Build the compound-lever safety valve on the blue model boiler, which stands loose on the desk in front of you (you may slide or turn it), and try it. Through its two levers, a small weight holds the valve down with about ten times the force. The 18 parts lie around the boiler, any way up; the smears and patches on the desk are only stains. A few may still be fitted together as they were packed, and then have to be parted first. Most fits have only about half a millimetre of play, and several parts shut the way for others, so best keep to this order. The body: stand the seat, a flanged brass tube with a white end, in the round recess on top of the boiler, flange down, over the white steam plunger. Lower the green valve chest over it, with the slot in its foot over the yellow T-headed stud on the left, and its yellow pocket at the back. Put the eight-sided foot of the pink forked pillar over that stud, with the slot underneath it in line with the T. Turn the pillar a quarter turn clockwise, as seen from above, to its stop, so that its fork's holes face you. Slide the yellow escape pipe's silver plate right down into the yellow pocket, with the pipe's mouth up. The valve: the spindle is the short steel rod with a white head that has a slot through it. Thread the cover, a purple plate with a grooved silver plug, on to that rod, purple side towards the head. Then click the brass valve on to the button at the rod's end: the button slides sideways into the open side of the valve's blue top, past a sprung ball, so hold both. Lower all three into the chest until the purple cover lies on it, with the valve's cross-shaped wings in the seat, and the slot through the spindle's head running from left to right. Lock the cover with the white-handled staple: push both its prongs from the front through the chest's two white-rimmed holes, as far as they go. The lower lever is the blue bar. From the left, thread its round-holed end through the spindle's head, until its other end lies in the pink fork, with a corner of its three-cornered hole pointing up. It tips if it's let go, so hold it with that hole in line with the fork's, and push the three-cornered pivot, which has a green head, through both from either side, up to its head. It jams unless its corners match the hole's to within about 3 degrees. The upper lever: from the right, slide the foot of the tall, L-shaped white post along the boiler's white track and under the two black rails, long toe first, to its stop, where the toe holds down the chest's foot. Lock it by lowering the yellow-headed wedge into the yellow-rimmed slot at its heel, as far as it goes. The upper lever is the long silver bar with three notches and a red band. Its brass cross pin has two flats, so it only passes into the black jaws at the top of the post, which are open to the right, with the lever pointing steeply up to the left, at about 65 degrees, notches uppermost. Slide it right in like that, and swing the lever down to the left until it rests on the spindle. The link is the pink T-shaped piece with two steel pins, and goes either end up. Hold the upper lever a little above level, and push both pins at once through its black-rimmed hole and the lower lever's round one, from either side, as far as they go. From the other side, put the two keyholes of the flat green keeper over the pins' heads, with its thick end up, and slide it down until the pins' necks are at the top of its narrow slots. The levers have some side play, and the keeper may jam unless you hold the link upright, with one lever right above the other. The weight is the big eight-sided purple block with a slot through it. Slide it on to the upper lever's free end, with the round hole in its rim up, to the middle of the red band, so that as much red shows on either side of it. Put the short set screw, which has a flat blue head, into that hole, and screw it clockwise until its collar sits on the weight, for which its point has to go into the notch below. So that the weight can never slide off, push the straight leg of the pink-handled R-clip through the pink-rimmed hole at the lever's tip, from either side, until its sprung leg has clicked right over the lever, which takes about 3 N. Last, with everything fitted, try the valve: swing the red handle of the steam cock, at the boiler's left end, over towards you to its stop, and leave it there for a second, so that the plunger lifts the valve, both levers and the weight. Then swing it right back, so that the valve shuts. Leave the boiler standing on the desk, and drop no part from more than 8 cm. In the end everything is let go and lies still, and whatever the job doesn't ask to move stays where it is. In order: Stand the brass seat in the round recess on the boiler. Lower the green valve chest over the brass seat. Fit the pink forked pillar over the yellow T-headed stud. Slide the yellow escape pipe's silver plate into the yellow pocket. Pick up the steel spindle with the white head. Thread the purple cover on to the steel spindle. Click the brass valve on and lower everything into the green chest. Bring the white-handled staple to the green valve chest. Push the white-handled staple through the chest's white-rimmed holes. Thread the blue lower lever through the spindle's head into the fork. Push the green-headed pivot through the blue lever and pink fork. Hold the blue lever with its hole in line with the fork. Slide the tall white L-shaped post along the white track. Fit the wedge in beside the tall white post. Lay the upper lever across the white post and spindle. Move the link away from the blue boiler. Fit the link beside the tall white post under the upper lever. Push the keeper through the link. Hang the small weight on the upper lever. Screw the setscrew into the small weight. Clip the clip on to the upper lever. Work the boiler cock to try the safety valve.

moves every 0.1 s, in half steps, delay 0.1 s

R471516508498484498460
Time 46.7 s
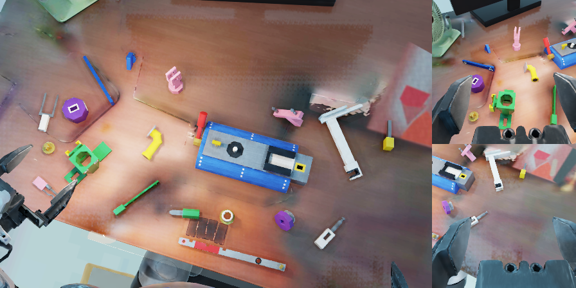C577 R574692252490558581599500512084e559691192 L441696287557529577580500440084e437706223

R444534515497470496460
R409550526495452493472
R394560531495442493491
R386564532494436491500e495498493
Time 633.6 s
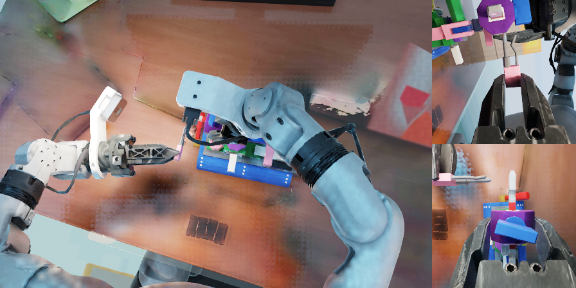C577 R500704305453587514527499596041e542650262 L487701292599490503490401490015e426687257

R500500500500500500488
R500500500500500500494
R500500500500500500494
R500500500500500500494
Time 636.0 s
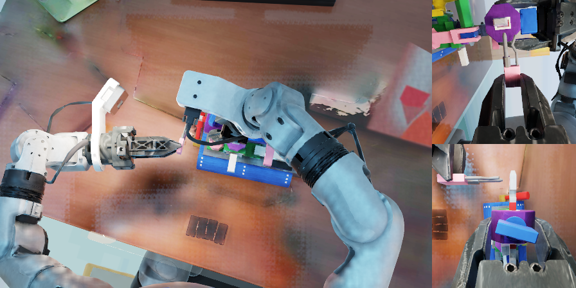C577 R500704305453587514527499596040e542650262 L488701294600500503500400494015e429692257

hold
hold
hold
hold
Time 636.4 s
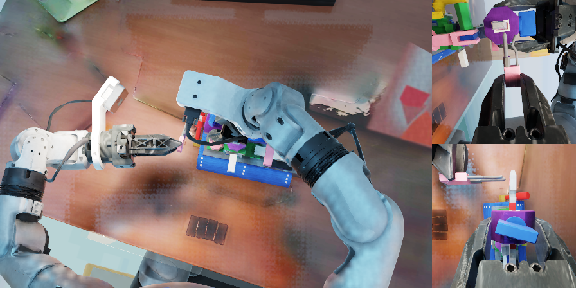C577 R500704305453587514527499596040e542650262 L488700295600500503500400494015e430692258

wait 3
L500500500
L500502502
L502502502
L503504504
hold
hold
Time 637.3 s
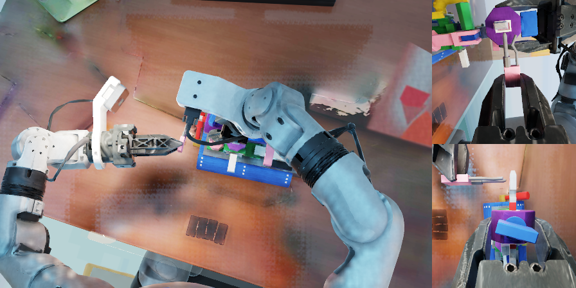C577 R500704305453587514527499596040e542650262 L488701295600500503500400494015e430692258

hold
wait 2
L500500502
L501500504
L501500506
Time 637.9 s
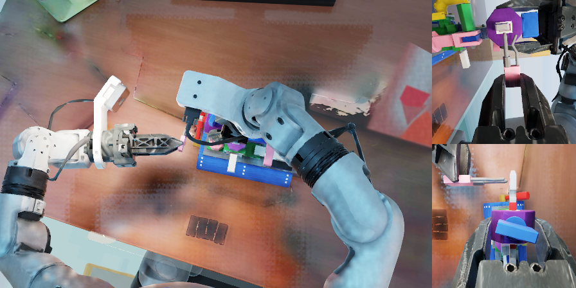C577 R500704305453587514527499596040e542650262 L488701296600500503500400494015e430692258

L501500506
L502500508
L502500510
L502498512
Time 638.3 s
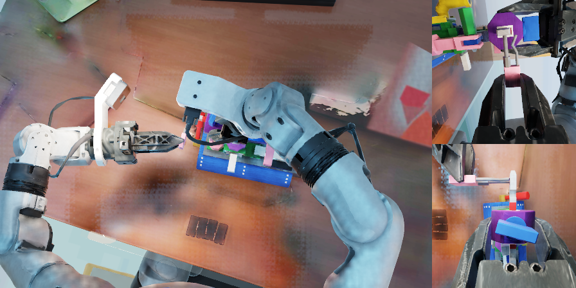C577 R500704305453587514527499596040e542650262 L489701297600500503500400495015e431692259

L502498512
L502498508
L502498508
L502498508
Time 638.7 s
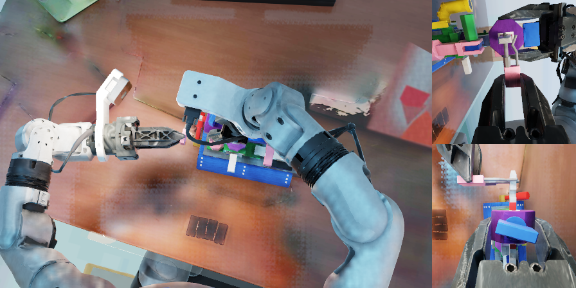C577 R500704305453587514527499596040e542650262 L489701298600500503500400495015e432692261

L502498508
L502498510
L502498512
L502498510
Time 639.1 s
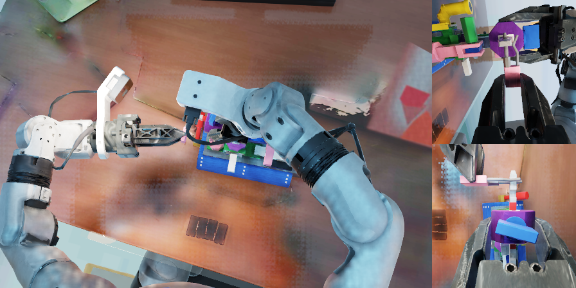C577 R500704305453587514527499596040e542650262 L489701299600500502500400495015e433691262

L502498510
L502498510
L502498510
L502498508
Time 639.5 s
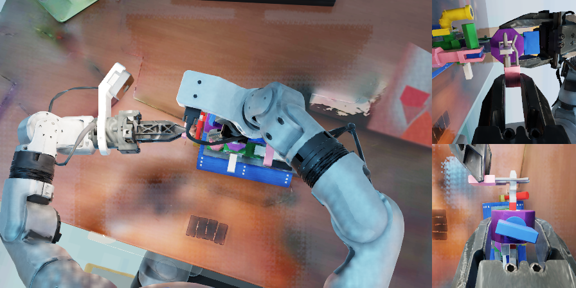C577 R500704305453587514527499596040e542650262 L490701301600500503500400495015e434691264

L502498510
L502498508
L501498506
L501498504
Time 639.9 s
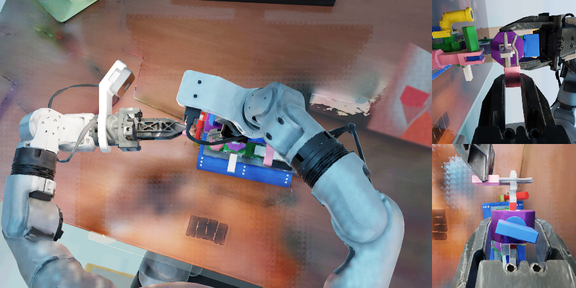C577 R500704305453587514527499596040e542650262 L490701302600500502500400496015e435690265

L501498504
L501498504
L501498504
L501498504
L501498504
L501498504
L501498504
L501498504
L501498504
L501498504
L501498504
L501498504
L501498504
L501498504
L501498504
L501498504
L501498504
L501498504
L500498500
L497498496
L497496496502500500521
L497496496500502500521
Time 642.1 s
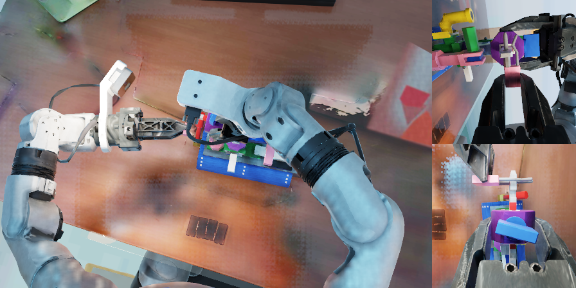C577 R500704305453587514527499596040e542650262 L490701302600500503500400495017e435690265

L497498496500502500516
R501498504 L498500492
R501498504 L497504493
L497504493
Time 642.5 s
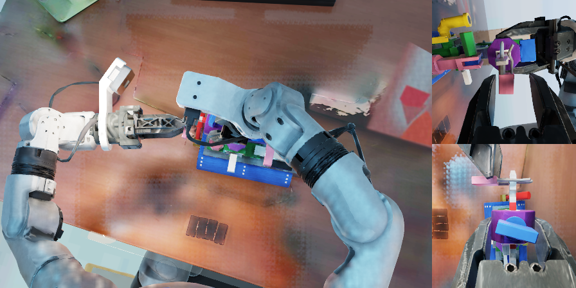C577 R500704304453587513526500596040e542650262 L490700303600499503500400493034e435690265

L497502493
L497504493
L497504493
L497504493
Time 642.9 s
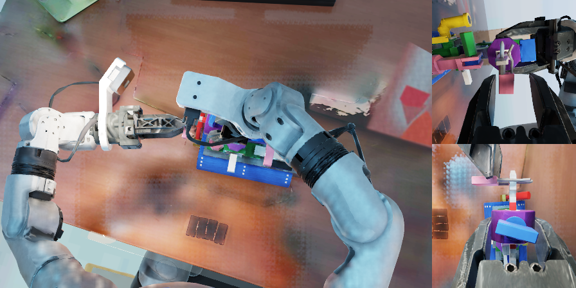C577 R500704304453587513526499596040e542650262 L490700303600499503500400493034e435690265

L497504493
L497504493
L498504492
L498504492
L497504493
L497502493
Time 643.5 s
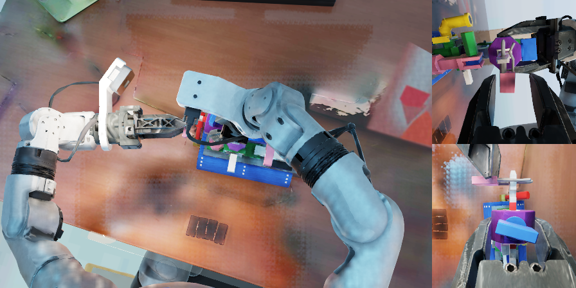C577 R500704305453587514527499596040e542650262 L490700303600500503500400493034e435690265

L498502492
L498504492
L498504492
L497502493
L497502493
L498502492
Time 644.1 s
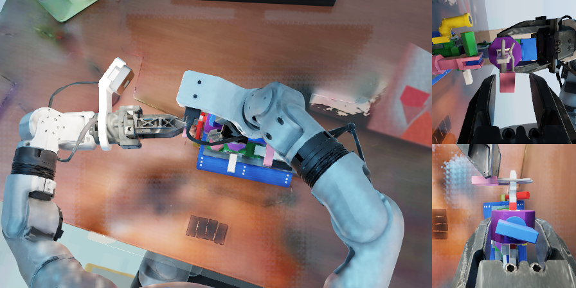C577 R500704305453587514527499596040e542650262 L490700303600500503500400493034e434690265

L498502492
L498502492
L499502494
L497502494
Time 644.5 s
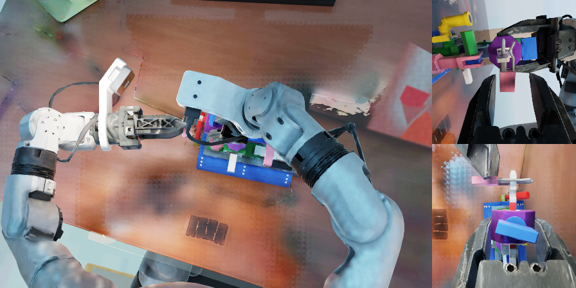C577 R500704305453587514527499596040e542650262 L490700302600500503500400493034e434690265

L497502494
L497502494
L497504494
L497504494
L497504494
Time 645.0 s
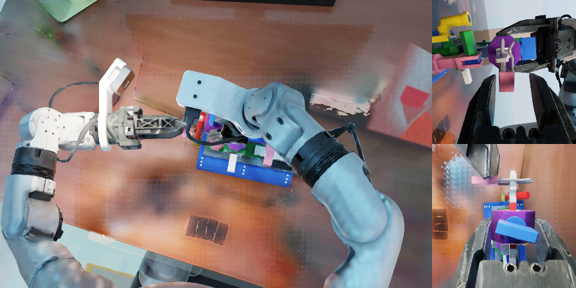C577 R500704305453587514527499596040e542650262 L490700302600499503500400493034e434690265

L497504494
R500500500500500500521 L497504494
R500500500500500500521 L499504494
R500500500500500500513 L499502496
